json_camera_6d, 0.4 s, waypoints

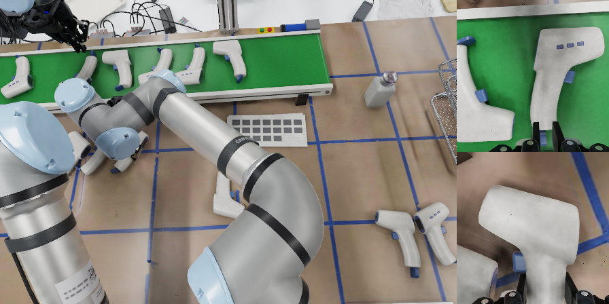R -301 7 886, 5 41 91, 93 31 -19, 40. L -444 -312 878, 7 44 89, -100 3 6, 16. Camera 815, -5 -40 -91
{"right": {"position": [-0.301, 0.007, 0.886], "rotation": [0.363, -0.858, 0.364, 0.930, 0.311, -0.194], "gripper": 0.040}, "left": {"position": [-0.444, -0.312, 0.878], "rotation": [0.003, 0.896, -0.444, -0.998, 0.032, 0.059], "gripper": 0.016}}

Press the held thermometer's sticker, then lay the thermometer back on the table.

{"right": {"position": [-0.292, -0.018, 0.826], "rotation": [0.425, -0.825, 0.373, 0.905, 0.376, -0.199], "gripper": 0.000}, "left": {"position": [-0.386, -0.281, 0.827], "rotation": [0.069, 0.908, -0.413, -0.991, 0.109, 0.073], "gripper": 0.000}}
